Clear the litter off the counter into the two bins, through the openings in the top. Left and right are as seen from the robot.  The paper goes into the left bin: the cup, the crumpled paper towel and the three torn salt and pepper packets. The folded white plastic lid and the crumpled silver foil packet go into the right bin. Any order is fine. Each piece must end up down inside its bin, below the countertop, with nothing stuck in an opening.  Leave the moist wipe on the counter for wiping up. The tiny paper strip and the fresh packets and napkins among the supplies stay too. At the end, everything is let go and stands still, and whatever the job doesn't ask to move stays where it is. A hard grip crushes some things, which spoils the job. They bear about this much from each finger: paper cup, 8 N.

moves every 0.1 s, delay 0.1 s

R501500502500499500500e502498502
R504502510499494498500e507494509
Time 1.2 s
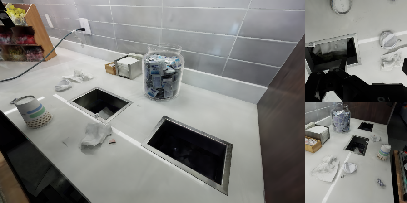C537 R387517365494598517428484568089e325459253

R507504521498488497500e515488519
R512508536497479495500e525481533
R517512552496472493500e535475548
R519519567495465491500e543472563
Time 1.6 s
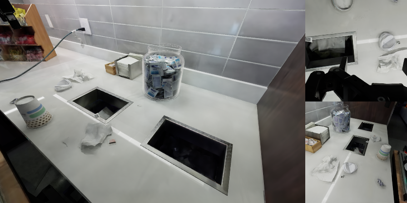C537 R388519369495599516420486559089e328457257

R519527580494458491500e550473578
R516537590493453491500e553478590
R512547598493449492500e554486600
R507558603493447493500e553496607
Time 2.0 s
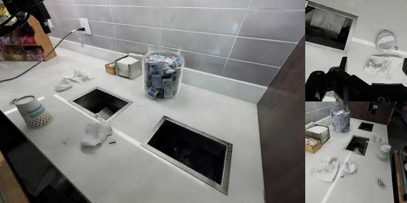C537 R392529392499600509401498516089e341451278

R500567604494445494500e549507610
R493575602494445495500e544519610
R486581597495446496500e538529606
R480583589496449498500e531537599
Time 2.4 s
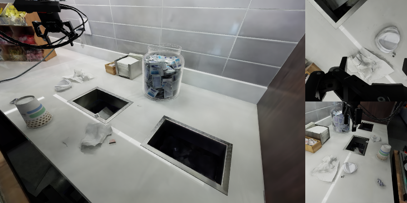C537 R389551419501600503407502463089e354453305

R477581580497452499500e524542589
R477575569498457499500e518543577
R479564557499464499500e512541563
R483550546500471500500e508535549
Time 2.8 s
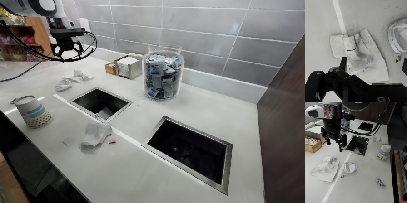C537 R381574436500600499429500429089e360461326

R490532534501480500500e505525533
R497514523502488499500e503515519
R502502516502493499500
R504495511502496499500
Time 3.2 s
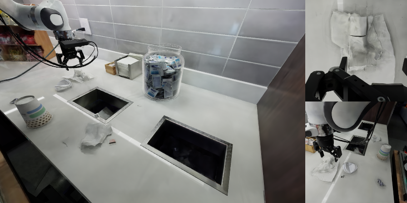C537 R376586444499600498444498417089e362469337

R504494509502497499500
R503495507
R503496505
R502497504
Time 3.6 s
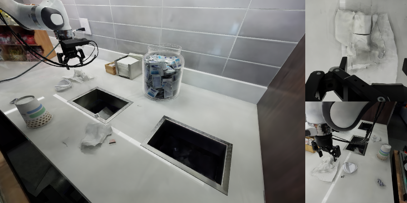C537 R377585446500600499446499416089e362469337

R501498503
R501500502
hold
hold
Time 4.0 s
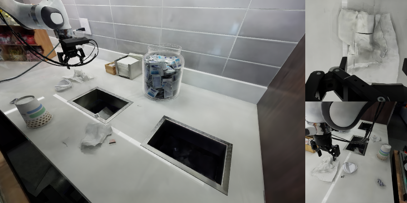C537 R377584446501600500446500416089e362469337

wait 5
R499511501
R499524502
R499532502
R499536501
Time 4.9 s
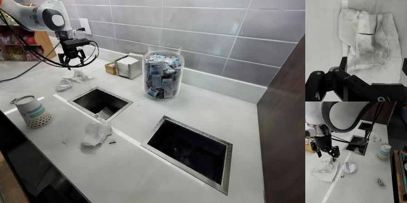C537 R377588447500600500447500415089e363471339

R500531500
R500524499
R501516499
R501510499
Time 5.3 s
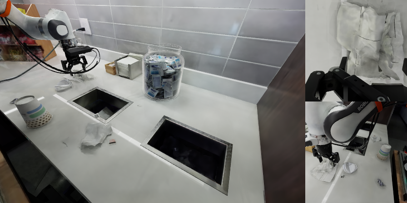C537 R377597447500600500447500415089e364474342

R501507498
R501507497
R501506497
R501504497
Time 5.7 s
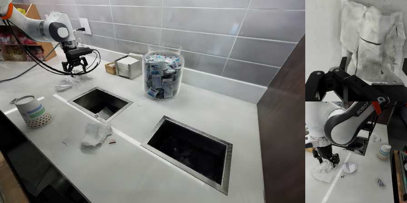C537 R377599448500600500447500415089e364475343

R502503498500501499460
R502501498500502499460
R502501497500502499460
R501501497499502499460
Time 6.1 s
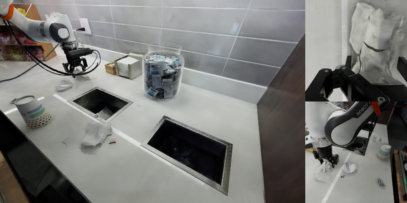C537 R377599448500600501447501415067e364475343

R499502495499501499460
R498503495498500499460
R498503495498500500460
R498503495498500500460
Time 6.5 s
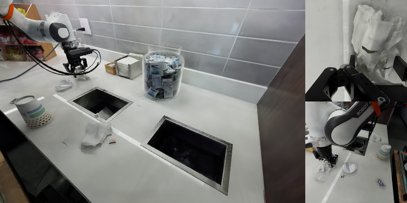C537 R378599448501600501446501416065e364475343

R498503495
R498503495499500500460
R498503495498500500460
R498504495498500500460
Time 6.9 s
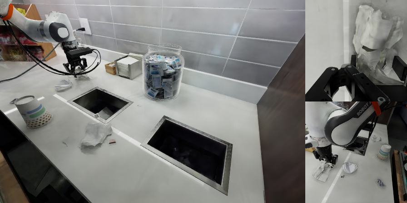C537 R378599448501600501446501416062e364475343

R498504495498500501460
R498504494
R498504494
R498504495
R498504494
R498492494
R498480495
R498458494
R498436496
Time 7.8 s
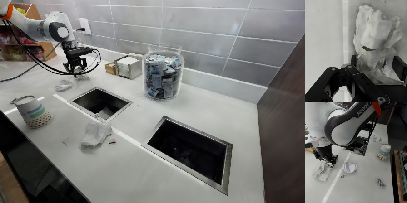C537 R378597447501600499446500416062e363474342

R506426489
R514424480
R511444481
R507466484501499503490
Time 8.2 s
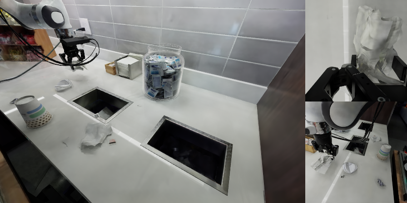C537 R381579444504600499445501416061e362468336

R500483490501498503490
R495492494500498504490
R495494497501498504490
R495492500501498504460
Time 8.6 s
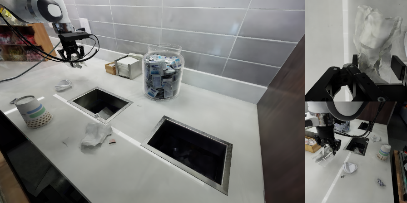C537 R382577442504600499445501417057e362465333

R497491500501498503460
R498492500501499502460
R499494499500499501460
R499497498
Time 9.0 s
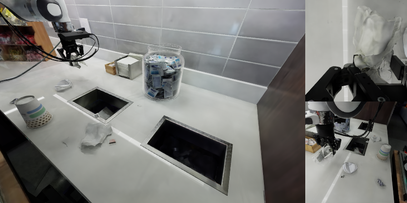C537 R382575442501600500446500416056e362465332

hold
hold
hold
hold
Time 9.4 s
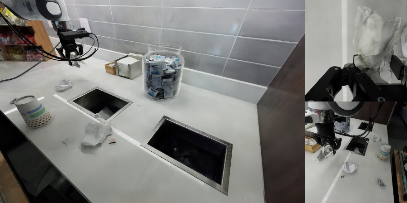C537 R381575442501600499447500415056e362464332

hold
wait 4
R510502495e502499498
R534506479e506494489
R567511453e511488477
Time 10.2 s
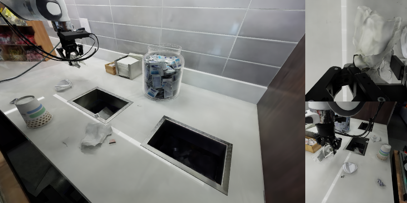C537 R382575441501600499447499415056e362464331

R597516423e514481463
R578511435e509483467
R580511417e506479459
R572512405503500499490e501478454
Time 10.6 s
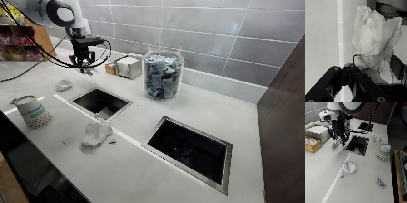C537 R410581420500600496446497416056e367461323

R568514391503499499490e497477449
R558513393504500499490e495479451
R537508418504500499490e492483461
R514502455504500498490e490489474
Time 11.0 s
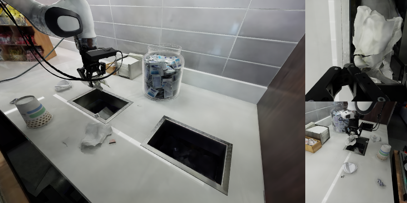C537 R431586388499600496445496417056e368456313

R499498485504499498490
R494496502504498498490
R496497507504498498490
R498498507503499498490
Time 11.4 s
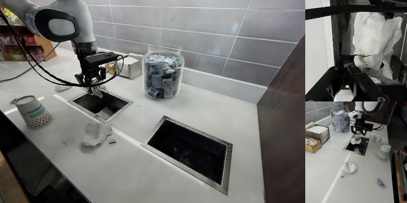C537 R431586382499600497445497416056e367454308

R500498506503499498490
R499498504
R500498502
hold
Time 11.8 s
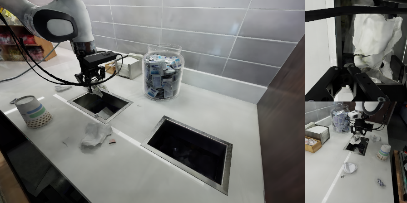C537 R431585384500600499446499416056e367454308

hold
hold
hold
hold
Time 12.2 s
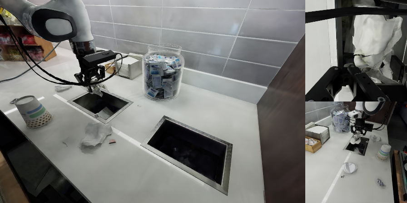C537 R431585384501600500446500416056e366454308

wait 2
R500511501
R500522501
R500532501
R501539501
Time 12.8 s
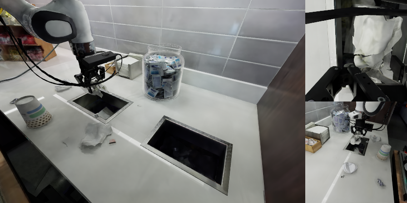C537 R430588383501600500446501416056e367455309

R502542502
R503542503
R503541503
R503540503
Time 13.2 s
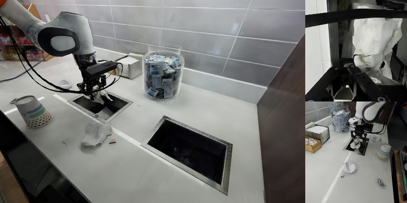C537 R430599383501600500446501416056e371458314

R503530503500500500533
R502519503500500500533
R502510504500500500533
R502504504500500500525
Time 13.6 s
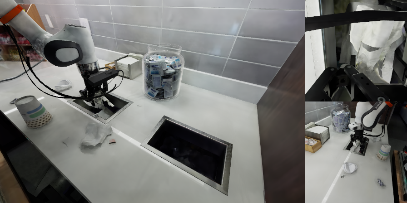C537 R430606383501600500446501416074e374460317

R502503504500500500515
R502503504499500500505
R502503503
R502503503
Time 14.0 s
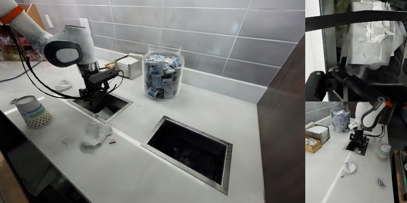C537 R430606383501600500446501416089e374460318

R502503503
R502502502
hold
hold
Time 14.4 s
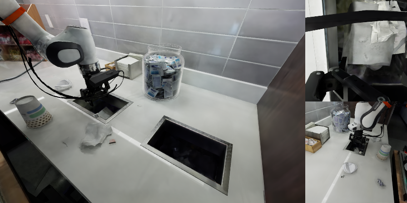C537 R431606384501600500446501416089e375461319

R500499498
R499487498
R499474497
R490457490500502500500
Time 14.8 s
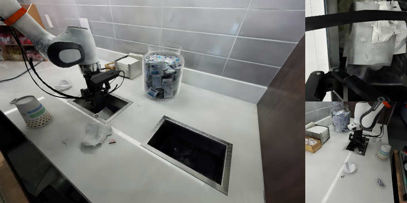C537 R431606385501600500446500416089e374460317

R480443482500504500500
R471434473500505500500
R464431466500505500500
R460432462500505499500
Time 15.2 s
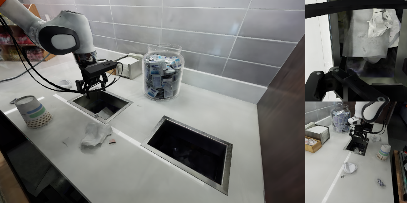C537 R428593383500600500443500418089e368456311

R460433461500506499500
R469453468500504499500
R479472475
R487489482
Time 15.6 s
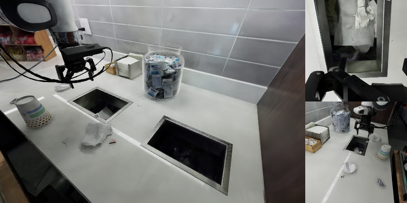C537 R419574376500600501439500421089e356450296

R492499487
R494502490
R496501492
R497500493
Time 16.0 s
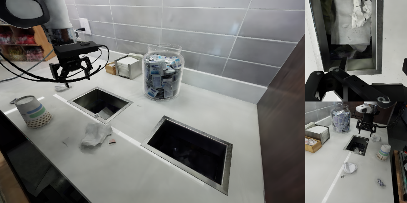C537 R418574374500600500439500421089e354449292

R498498496
R499497498
R500497499
hold
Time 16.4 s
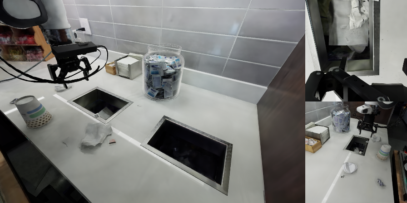C537 R417574373500600500439500421089e353449291

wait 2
R501502500
R501502500
R501501500
R502501501
R501501501
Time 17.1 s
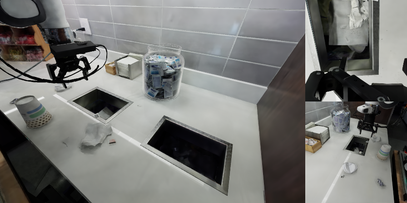C537 R417574373500600500439500421089e352449291

R501501501
R501501501
R501501501
R496499499500502500500e497500497
R483494492500506500500e487499485
R465487481500511501500e472499466
R445482466501517501500e455502443
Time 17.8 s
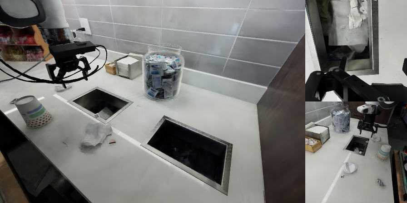C537 R416574372500600499436500423089e351449289

R430479451501522501500e440509422
R422482441502526500500e430518407
R422489437503527500500e428529401
R430497439503526500500e433537405
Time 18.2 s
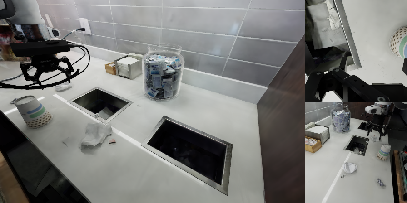C537 R397570359501600496419498441089e337451273

R443503447504523500500e444540417
R459505462504517500500e459536436
R473503478504510501500e475526457
R481500491504505502500
